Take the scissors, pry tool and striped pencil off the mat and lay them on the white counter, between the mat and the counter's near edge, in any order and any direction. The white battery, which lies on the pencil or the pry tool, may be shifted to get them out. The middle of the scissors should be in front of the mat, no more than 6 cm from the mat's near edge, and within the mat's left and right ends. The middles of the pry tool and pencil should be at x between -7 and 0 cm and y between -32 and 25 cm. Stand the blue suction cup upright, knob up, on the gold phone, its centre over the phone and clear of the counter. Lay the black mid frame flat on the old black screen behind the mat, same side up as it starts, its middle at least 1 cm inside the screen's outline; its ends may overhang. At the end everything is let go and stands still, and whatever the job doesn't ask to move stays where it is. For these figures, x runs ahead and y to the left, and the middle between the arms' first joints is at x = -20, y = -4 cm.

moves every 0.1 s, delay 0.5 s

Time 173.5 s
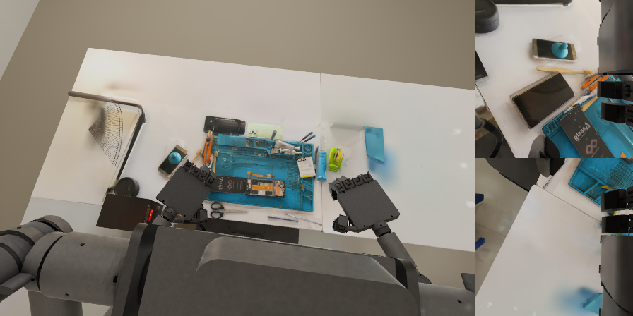C573 R590713269516597480453490412071e657651189 L461719288475596511492487599076e417647189

hold
hold
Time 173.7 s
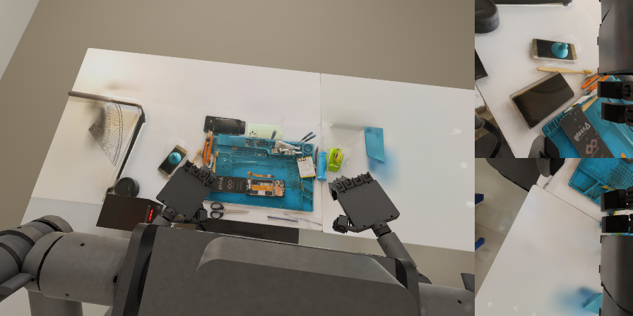C573 R590713269516597480453490412071e657651189 L461719288475596511492487599076e417647189

done
